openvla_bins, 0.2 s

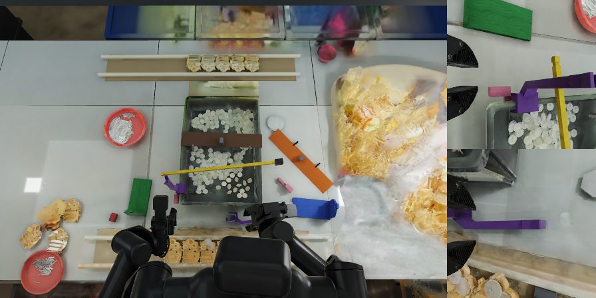R 102 300 1315, -28 37 89, 13 93 -34, 41. L -224 251 1263, -5 -18 98, 100 1 5, 25. Camera 1389, 0 -35 -94

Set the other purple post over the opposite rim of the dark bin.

127 129 134 129 129 127 102 128 128 128 128 128 128 61
